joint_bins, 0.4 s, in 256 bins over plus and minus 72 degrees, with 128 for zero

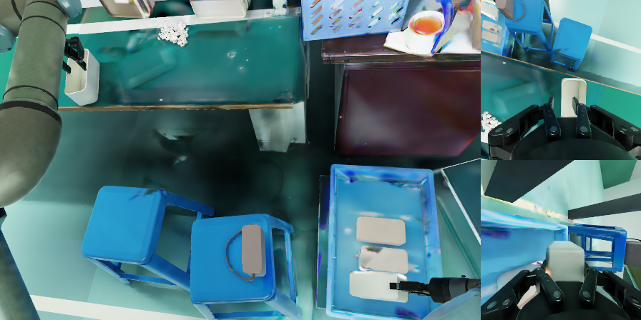R joints 27 10 110 -163 -67 -70, 258 -282 308, 4 80 -60, 4 60 80, 74. L joints 107 -35 40 -97 -90 5, 769 679 908, 3 1 -100, -23 97 0, 45. Camera 157 -12 1584, 40 21 -89, 8 -98 -20

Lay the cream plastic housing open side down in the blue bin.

129 134 120 129 129 129 98 128 129 133 122 128 128 129
